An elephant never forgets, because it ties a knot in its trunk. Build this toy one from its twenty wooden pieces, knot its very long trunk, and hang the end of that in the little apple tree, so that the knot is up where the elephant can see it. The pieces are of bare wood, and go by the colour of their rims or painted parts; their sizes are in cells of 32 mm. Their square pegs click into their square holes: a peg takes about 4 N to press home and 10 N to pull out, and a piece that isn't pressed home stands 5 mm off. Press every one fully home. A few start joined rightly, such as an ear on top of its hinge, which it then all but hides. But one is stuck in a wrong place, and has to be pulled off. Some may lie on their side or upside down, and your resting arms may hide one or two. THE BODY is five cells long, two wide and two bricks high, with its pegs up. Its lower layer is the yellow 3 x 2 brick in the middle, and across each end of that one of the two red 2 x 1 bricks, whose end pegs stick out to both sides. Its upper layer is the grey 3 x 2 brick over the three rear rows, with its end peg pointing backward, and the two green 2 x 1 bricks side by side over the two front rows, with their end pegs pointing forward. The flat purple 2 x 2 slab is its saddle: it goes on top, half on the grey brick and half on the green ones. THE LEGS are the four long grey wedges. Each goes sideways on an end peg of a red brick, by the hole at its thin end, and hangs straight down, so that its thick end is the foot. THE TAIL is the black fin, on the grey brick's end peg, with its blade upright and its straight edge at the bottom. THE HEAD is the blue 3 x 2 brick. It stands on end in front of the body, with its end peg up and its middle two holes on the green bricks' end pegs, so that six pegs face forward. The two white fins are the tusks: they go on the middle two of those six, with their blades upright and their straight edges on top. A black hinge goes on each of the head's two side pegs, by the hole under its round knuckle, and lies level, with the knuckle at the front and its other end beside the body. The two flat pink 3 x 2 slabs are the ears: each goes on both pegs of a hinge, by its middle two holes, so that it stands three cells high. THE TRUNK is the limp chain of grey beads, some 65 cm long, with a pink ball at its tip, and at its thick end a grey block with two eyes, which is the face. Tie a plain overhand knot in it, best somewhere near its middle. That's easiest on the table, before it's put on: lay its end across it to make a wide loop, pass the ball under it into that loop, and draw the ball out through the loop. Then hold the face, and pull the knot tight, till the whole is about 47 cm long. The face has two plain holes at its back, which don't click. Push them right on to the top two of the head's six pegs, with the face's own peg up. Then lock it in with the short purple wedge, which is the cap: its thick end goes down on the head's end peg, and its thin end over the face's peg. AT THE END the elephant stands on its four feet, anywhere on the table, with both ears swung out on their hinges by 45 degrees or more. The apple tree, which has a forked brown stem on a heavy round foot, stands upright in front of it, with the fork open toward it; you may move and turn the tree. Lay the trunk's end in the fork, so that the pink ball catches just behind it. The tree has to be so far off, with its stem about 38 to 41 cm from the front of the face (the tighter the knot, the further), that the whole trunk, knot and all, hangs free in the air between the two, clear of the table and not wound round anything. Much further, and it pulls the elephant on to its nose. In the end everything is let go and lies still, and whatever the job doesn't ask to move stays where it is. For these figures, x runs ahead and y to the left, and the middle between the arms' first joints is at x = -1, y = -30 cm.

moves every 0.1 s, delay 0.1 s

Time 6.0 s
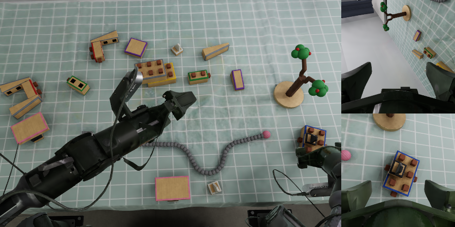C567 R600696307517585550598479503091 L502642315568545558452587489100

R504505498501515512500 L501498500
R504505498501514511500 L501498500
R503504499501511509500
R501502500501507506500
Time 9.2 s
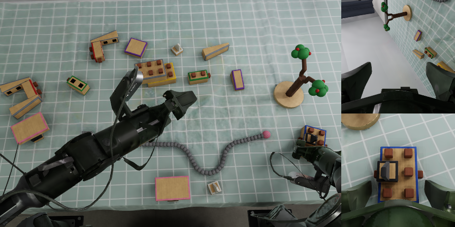C567 R603711311513586550596501472091 L502641315568544558452587489100

R497504496
R497504496
R497504496
R497504496
R497504496
R497504496
R497504496
R497504496
R497504496
R497504496
R497504496
R497504496
R497504496
R498502497
hold
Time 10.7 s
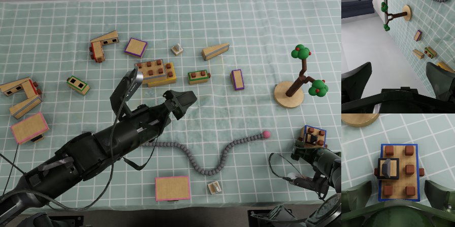C567 R603712310513586549596501472091 L502641315568544558452587489100

hold
hold
R500500500500499499460 L502501501500500500460
R500500500500500499460 L503502502500500500460
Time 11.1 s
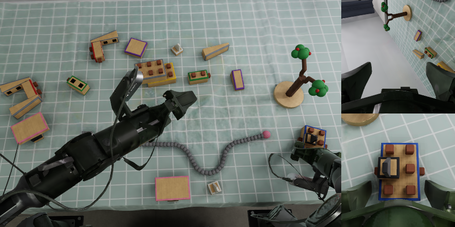C567 R602712310513586549596501473083 L502641315568544558452587489093

R500500500500500500460 L507504505499500500460
R500500500500500500460 L509505508500500500463
R500500500500500500460 L508505507500500500477
R500500500500500500460 L506504506500500500492
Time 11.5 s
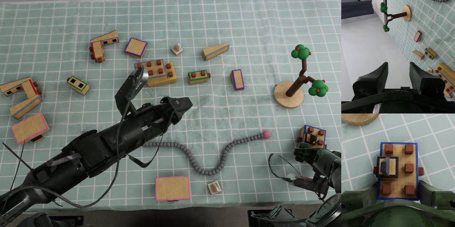C567 R603712310513586548596500473063 L504643317568545558452587489035

R500496500 L503501504
R500493501502500499490 L501500503
R502480502504500497490 L499499502
R503467504507500495490 L499499502
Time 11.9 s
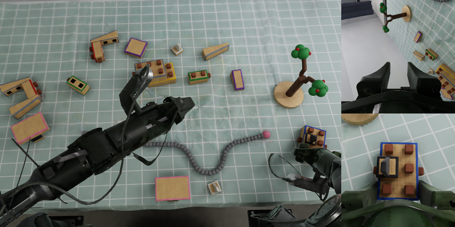C567 R603711310515586549596499473063 L506644318568545558452587490031

R509459507508500492490 L498499502
R516455511509500490490 L498500502
R519459512509501489490 L498500502
R522459514509502488490 L498500502
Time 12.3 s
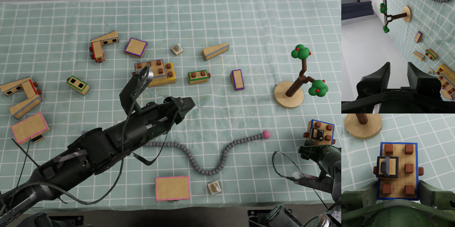C567 R605700312521581555596493474063 L506643317568545557452587490031

R525458515509502487490 L498500502
R528455517510501486490 L498500502
R522464514508501488490 L498500502
R522462512508502488490 L498500502
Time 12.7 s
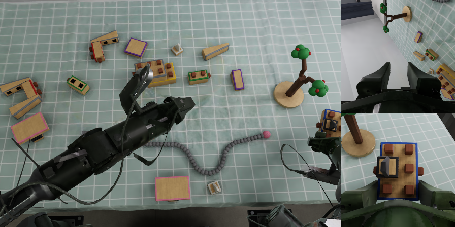C567 R611691316529574561595485472063 L506643317568545557452587490031

R523458513509503487490 L498500502
R526450515510502484490 L498500502
R521460511508502487490
R519458510508502487490
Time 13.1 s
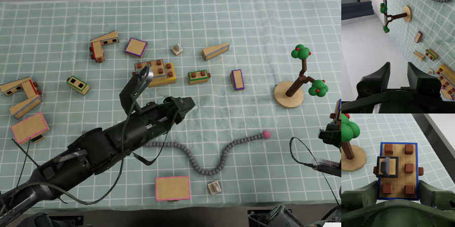C567 R616683319537567565593478469063 L506643317569545557452587490031

R519453510509502486490
R521445511510502484490
R517455508509502487490
R515454507508502487490
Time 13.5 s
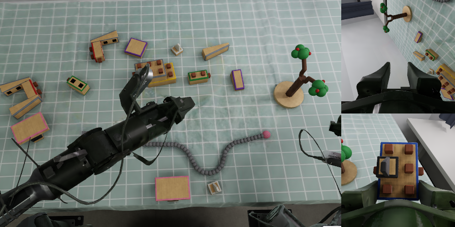C567 R621673322545558568590471466063 L506643318568545558452587490031

R515451507509502486490
R517442507511503484490
R514452505509503487490
R512451503509503487490
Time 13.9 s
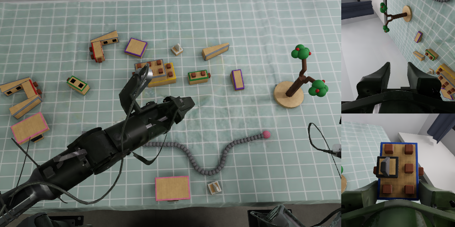C567 R625661324552547571585462463063 L506643318568545558452587490031

R511447503510503487490
R512440502511503485490
R509450501510503488490
R507449500509503487490
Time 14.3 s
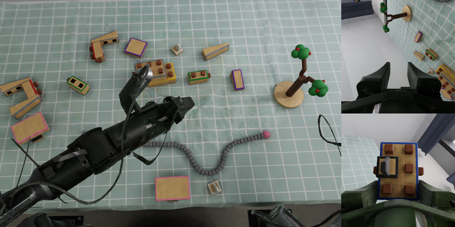C567 R628651325557537573581458459063 L506643318568545558452587490031

R506445499510503486490
R506439499511503485490
R497442506511500485490
R488449514510497485490
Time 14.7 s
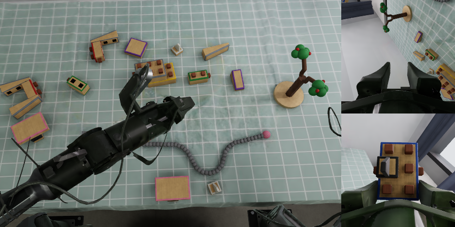C567 R629640326561526575575452455063 L506643318568545558452587490031

R477465521507494487490
R472477524505492490490
R470485525503491491490
R468492523502492492490
